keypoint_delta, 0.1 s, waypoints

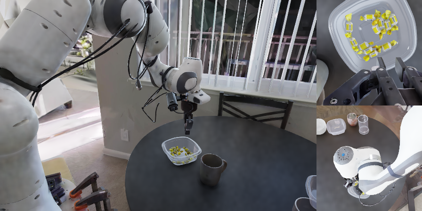R 147 522 864, 1 100 1, 0 -1 100, 23. Camera 660, 1 42 91, 100 -2 0

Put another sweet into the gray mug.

R493527500497499500498501491
